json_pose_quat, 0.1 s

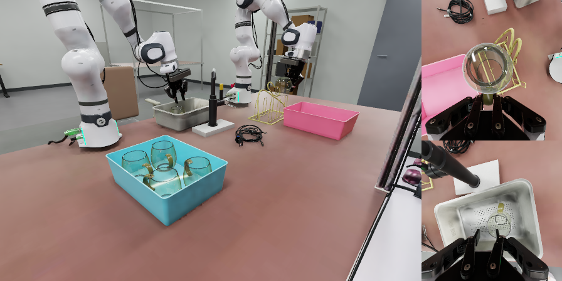R 22 -88 145, 3 24 -97, -10 -97 -24, 44. L 400 458 188, -12 -12 -99, -95 31 7, 18. Camera 990 -823 429, -64 65 -40, 71 70 1
{"right": {"position": [0.022, -0.088, 0.145], "rotation": [0.119, -0.992, 0.050, -0.007], "gripper": 0.044}, "left": {"position": [0.400, 0.458, 0.188], "rotation": [0.084, 0.586, -0.805, 0.016], "gripper": 0.018}}

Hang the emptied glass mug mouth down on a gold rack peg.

{"left": {"position": [0.398, 0.457, 0.186], "rotation": [0.096, 0.622, -0.777, 0.026], "gripper": 0.000}}
